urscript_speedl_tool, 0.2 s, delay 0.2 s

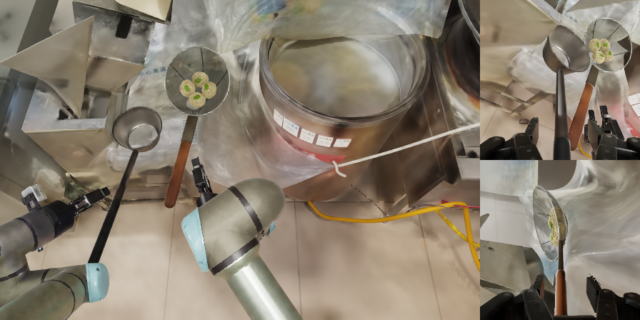R -156 1009 475, -29 -3 96, 12 99 6, 52. L -386 858 317, 35 68 65, 80 -58 17, 59. Camera 1681, -2 90 44, 100 2 0

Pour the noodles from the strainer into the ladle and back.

speedl(in_tool([-0.033, -0.004, 0.035, -0.01, -0.01, 0.01]), a=5) # right
rq_move(103) # right
speedl(in_tool([-0.039, -0.004, 0.011, 0.01, -0.07, 0.01]), a=5) # left
rq_move(83) # left
